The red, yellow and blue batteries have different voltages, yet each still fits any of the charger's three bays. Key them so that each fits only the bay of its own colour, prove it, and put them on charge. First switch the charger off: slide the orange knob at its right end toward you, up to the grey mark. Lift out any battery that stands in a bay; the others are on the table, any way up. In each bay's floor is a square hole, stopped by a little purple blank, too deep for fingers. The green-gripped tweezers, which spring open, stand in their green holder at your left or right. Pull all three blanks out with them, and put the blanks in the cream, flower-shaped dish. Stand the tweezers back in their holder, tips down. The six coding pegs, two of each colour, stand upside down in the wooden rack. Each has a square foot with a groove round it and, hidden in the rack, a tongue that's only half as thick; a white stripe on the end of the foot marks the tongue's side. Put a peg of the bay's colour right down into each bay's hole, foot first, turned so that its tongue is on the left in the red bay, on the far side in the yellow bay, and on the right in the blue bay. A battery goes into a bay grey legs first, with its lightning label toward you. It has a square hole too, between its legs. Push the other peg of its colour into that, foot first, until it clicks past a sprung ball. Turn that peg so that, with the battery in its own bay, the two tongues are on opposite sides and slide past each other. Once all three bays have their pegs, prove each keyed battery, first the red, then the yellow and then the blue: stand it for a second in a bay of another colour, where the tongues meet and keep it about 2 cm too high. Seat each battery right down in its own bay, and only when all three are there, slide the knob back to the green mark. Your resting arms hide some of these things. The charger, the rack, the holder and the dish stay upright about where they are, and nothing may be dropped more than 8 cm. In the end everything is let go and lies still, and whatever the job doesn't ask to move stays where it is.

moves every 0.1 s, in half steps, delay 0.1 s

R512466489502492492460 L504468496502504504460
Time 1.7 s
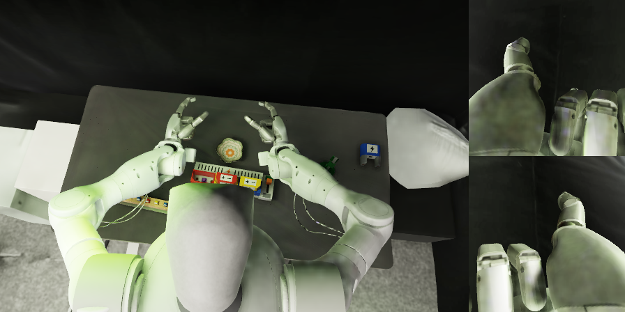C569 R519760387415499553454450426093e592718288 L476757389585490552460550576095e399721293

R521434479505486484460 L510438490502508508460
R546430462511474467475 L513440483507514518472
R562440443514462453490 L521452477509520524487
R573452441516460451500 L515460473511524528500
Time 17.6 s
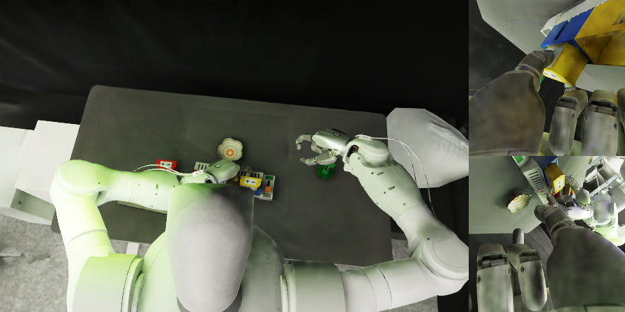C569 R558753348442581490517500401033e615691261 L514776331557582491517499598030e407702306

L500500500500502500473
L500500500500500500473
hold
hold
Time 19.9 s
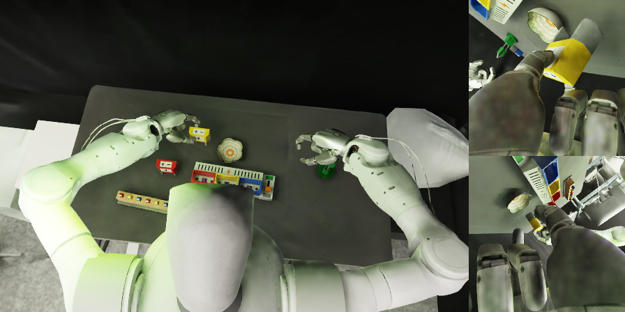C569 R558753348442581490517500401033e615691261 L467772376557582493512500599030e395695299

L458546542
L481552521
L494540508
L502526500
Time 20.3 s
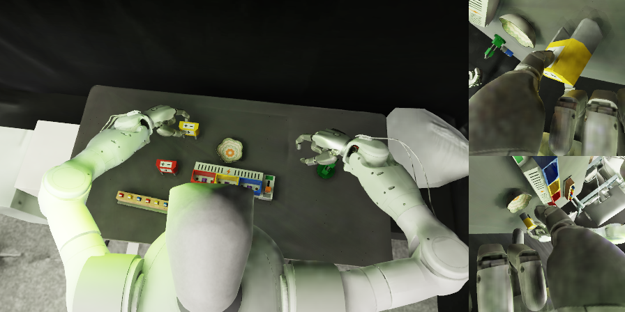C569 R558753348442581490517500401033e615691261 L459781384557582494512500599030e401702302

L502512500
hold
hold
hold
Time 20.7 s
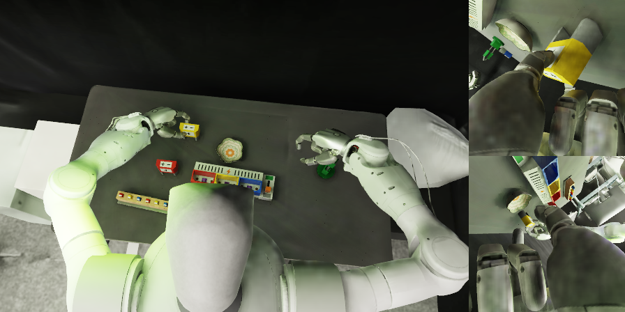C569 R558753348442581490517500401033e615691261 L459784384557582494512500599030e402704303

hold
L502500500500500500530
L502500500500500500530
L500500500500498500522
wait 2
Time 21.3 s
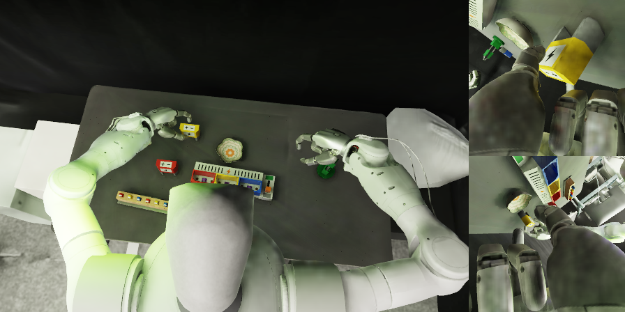C569 R558753348442581490517500401033e615691261 L459784384557582494511500599054e402704303

hold
hold
R532508501498524490522
R564514501495546478522
R576514501495552476511
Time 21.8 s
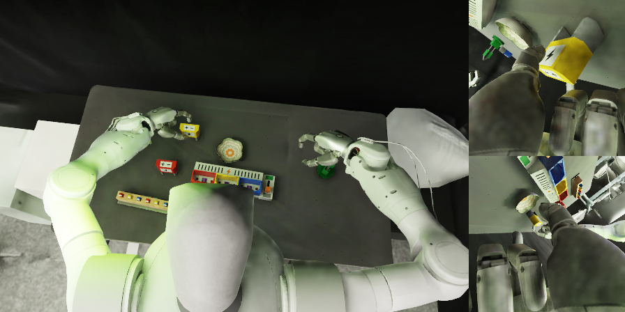C569 R562754348446584496504498400048e616690257 L459784384557582494511500599054e402704303

R574514503495552476500
R574514503493552476500 L480466501
R574514501493552476500 L460432504
R572514501495550476500 L463426474500510500500
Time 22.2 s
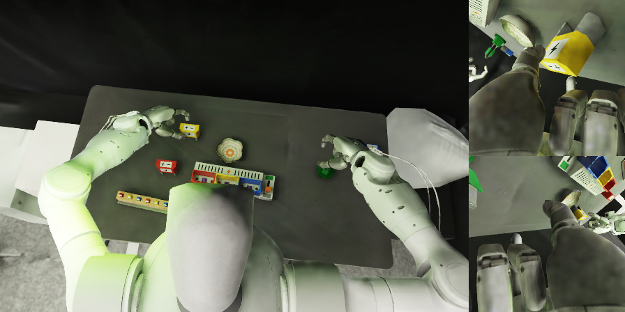C569 R579758349465593510464496407054e617689248 L456779384557582494511500599054e399701301

R572516503495550476500 L477432435500520500500
R540540502497528486500 L479432429500522500500
R506562500 L479432429500522500500
R500538498 L479432429500522500500
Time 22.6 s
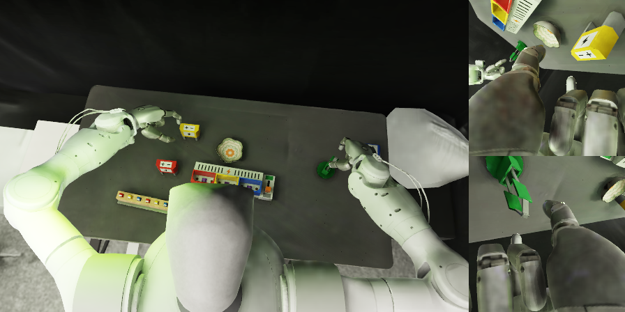C569 R590762349481597515440500420054e617690248 L452765373556582487523500597054e388691294

R498508500 L481434429500522500500e451480440
L488462460500512500500e472496463
L494492492
hold
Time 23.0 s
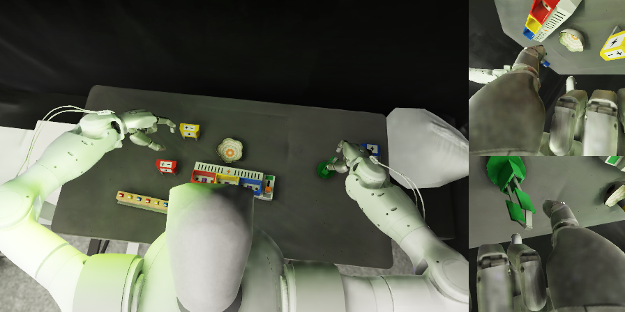C569 R589767349481597515441500420054e617690250 L448753360554582479536500593054e379686284

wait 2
R502520502502494500500
R502542504504488500500
R498552502502492500500
R498552500
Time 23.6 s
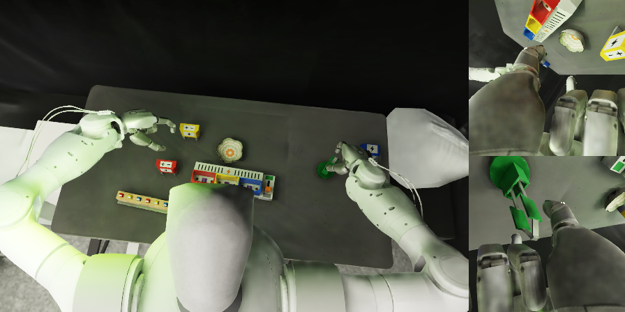C569 R590773350480597516444502417054e617691252 L448753360554582479537500593054e379686284

R498530498500500500460
R498508498500500500460
R498500500500500500487
hold
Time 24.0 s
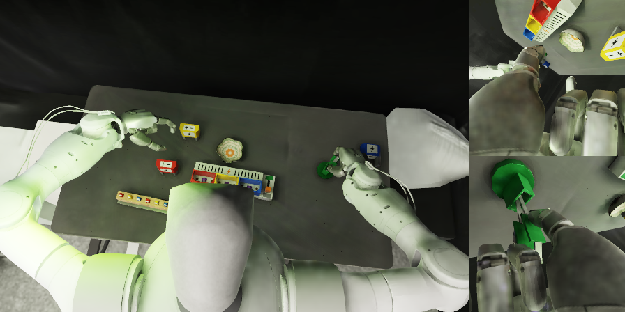C569 R590778350480597516444502417017e616692254 L448753360554582479537500593054e379686284

hold
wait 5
R502476500498502500500
R502452498496504500500
R502468500498502500511
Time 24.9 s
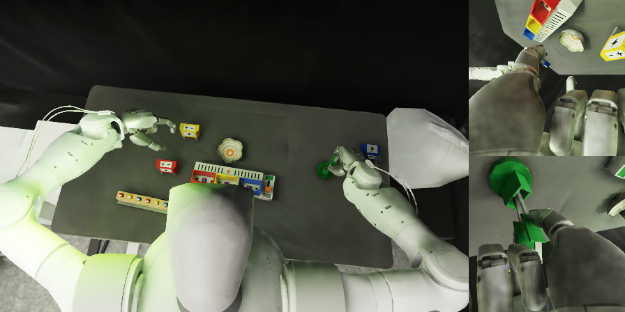C569 R589775350480597514444501417017e617691253 L448753360554582479537500593054e379686284

R502494500500500500511
R500500500500500500505
hold
hold
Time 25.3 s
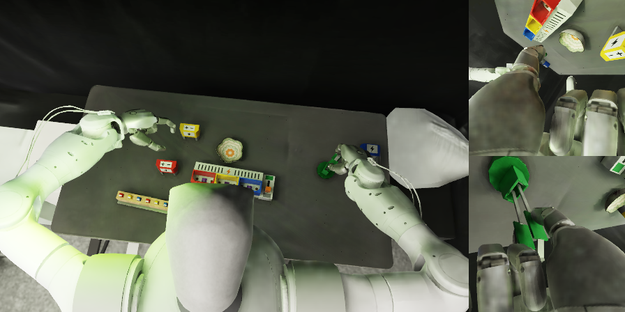C569 R589773350480597514443500418024e617691252 L448753360554582479537500593054e379686284

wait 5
R500478500
R502456500
R451466486502480500500
R401482472500460500500
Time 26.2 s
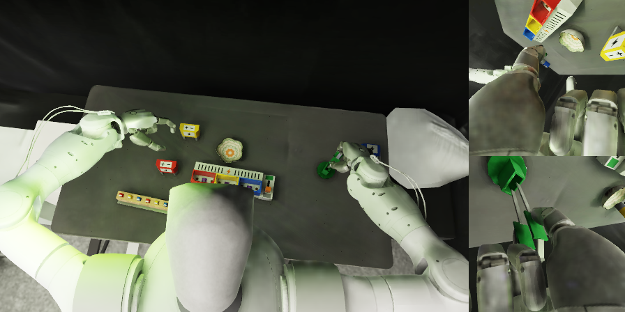C569 R587767349480597514446501416024e617690250 L448753360554582479537500593054e379686284

R389486469500456500500
R387486471500456498500
R387486471500454498500
R387486471500454498500
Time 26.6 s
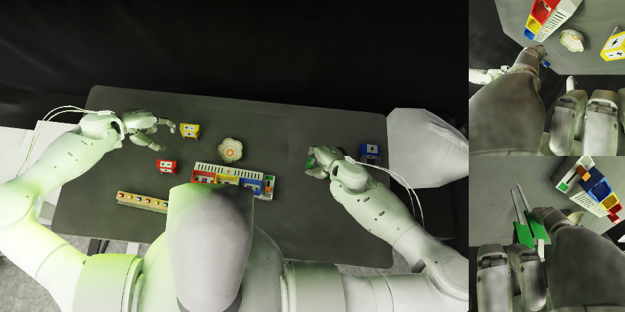C569 R567764343478597507472501404024e617690251 L448753360554582479537500593054e379686284

R387486469500454498500
R387486469500454500500
R387486469500456500500
R387486469500454498500
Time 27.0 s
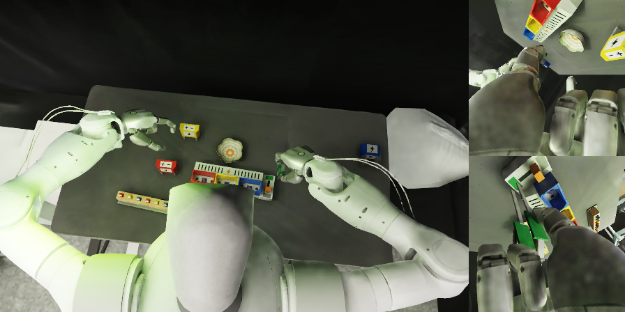C569 R539761336477597499512501401024e615691262 L448753360554582479537500593054e379686284

R395494473500458498500
R405504474500462498500
R449504486500480500500
R488502497
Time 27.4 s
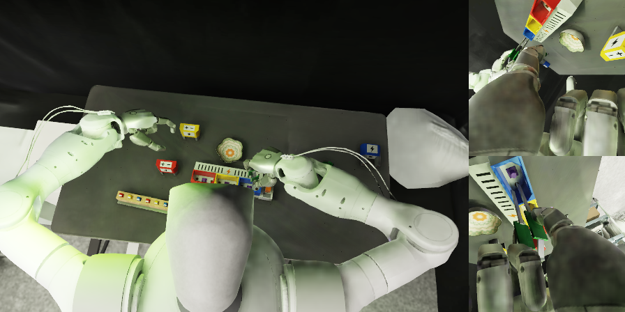C569 R518760331480598493539501408024e610692275 L448753360554582479537500593054e379686284

hold
hold
hold
R500514500500494502500
R502528500500490504500
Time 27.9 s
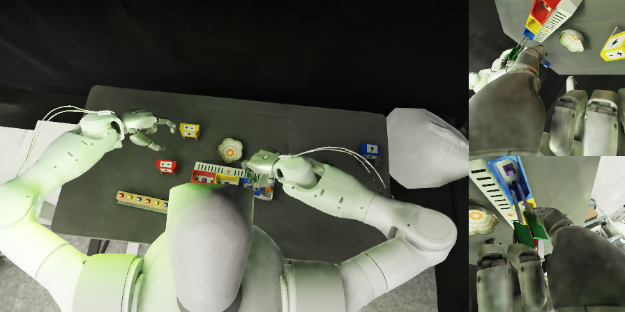C569 R518761330479598492541501409024e609692276 L448753360554582479537500593054e379686284

R500534500500494504500
R500538500
R500532498
R498524498
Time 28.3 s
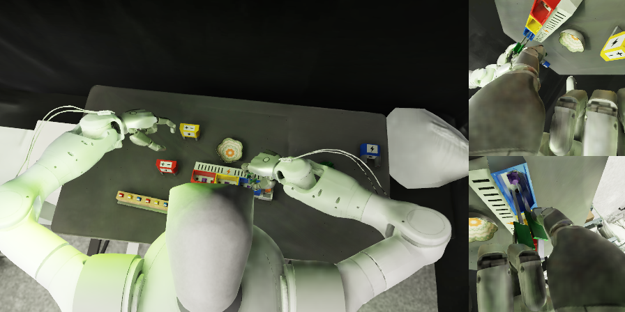C569 R518768331478597492544503410024e608694277 L448753360554582479537500593054e379686284

R498520498
R500518498
R500510500500500500492
R500502500500500500492
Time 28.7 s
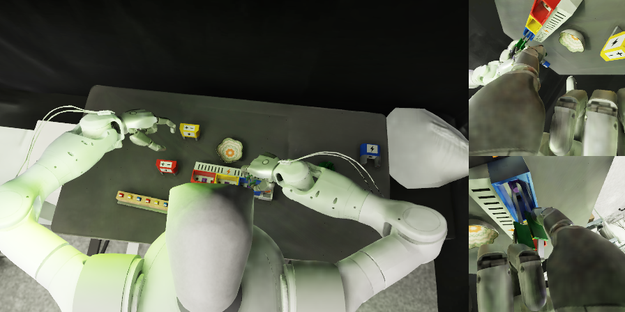C569 R518772330478597492544502410023e607696278 L448753360554582479537500593054e379686284

hold
hold
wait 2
R500492500
R500484500
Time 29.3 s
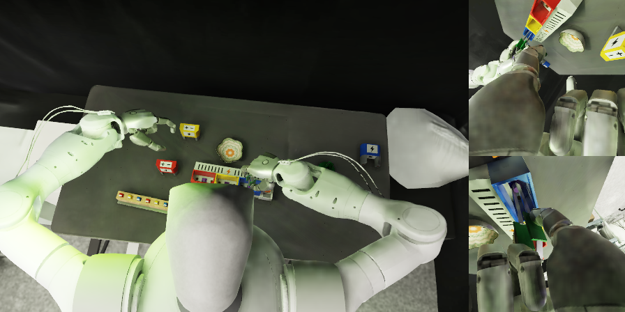C569 R518772330478597492544502410021e608695278 L448753360554582479537500593054e379686284

R500468500
R500454500
R500444502
R500438502
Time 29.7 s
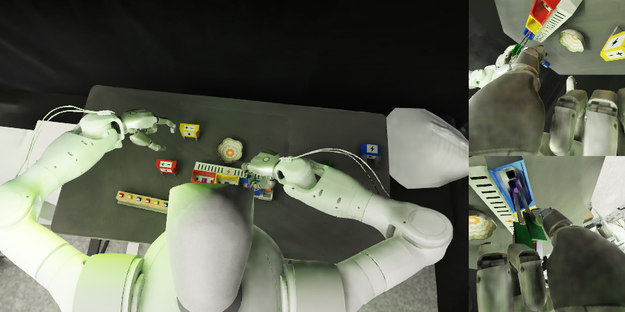C569 R518764330478597492544502410021e609693276 L448753360554582479537500593054e379686284

R500466502
R500494500
hold
hold
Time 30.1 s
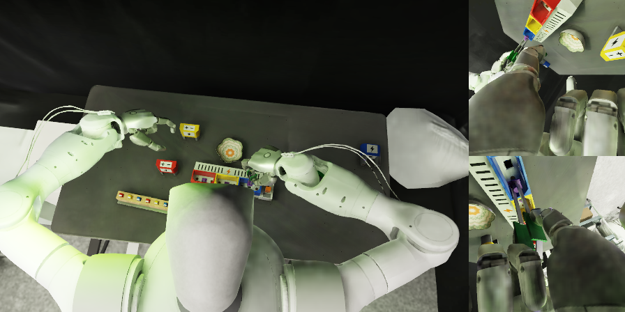C569 R518758331478597492544503410021e609691276 L448753360554582479537500593054e379686284

R486506539
R469512577
R460512584
R460512584
R458514584
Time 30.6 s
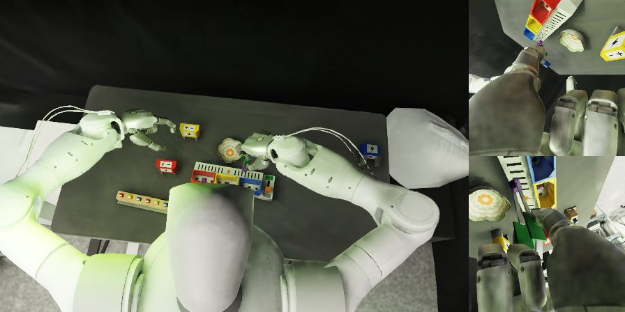C569 R512761347478597492543502410021e601693287 L448753360554582479537500593054e379686284

R458514584
R465522570
R470532555
R483520527
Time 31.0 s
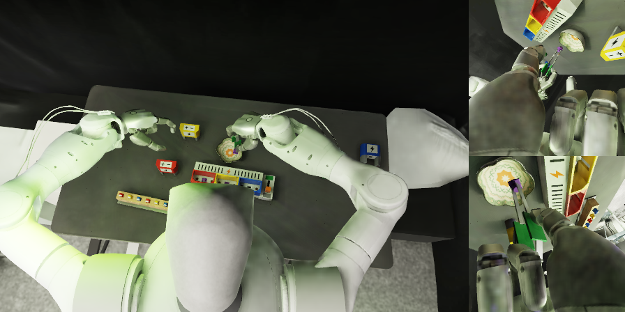C569 R505765364478597492543503410021e589695299 L448753360554582479537500593054e379686284

R494504502
hold
hold
R500516504502500500500
R500532508
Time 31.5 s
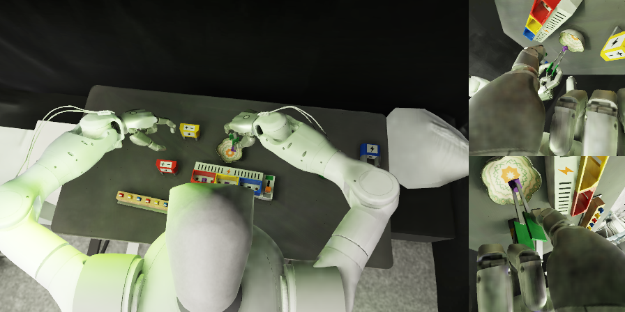C569 R504767366478597492544502410021e586697301 L448753360554582479537500593054e379686284

R500538508
R500538508
R500522504500500500507
R500504500500500500507
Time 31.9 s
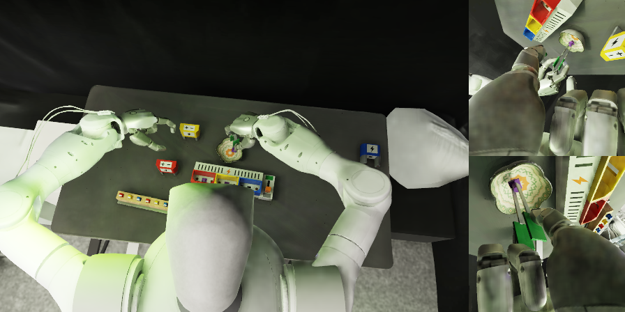C569 R504774368478597493543503410021e583700302 L448753360554582479537500593054e379686284

hold
hold
hold
hold
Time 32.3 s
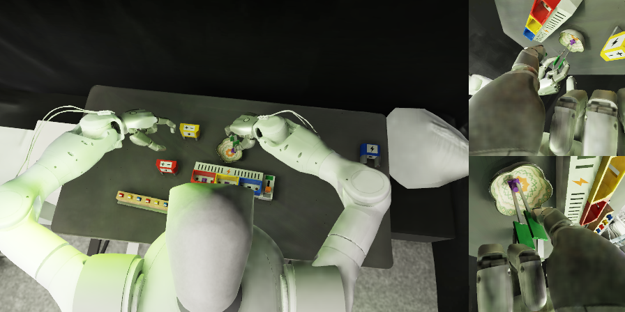C569 R504775368478597493543503410024e583700302 L448753360554582479537500593054e379686284

R500476500
R500454500
R500470502
R500494500
hold
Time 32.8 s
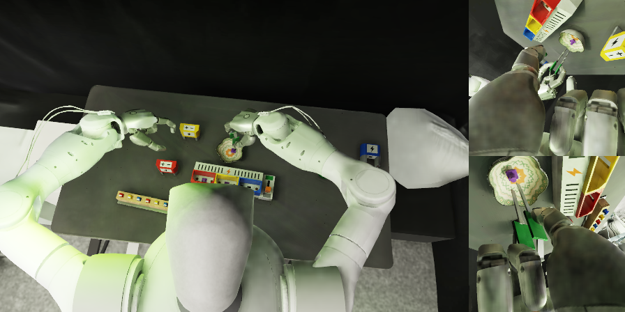C569 R504769368478597493544504410024e585697302 L448753360554582479537500593054e379686284

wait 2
R500488500
R500476500
R495458472
R491448440
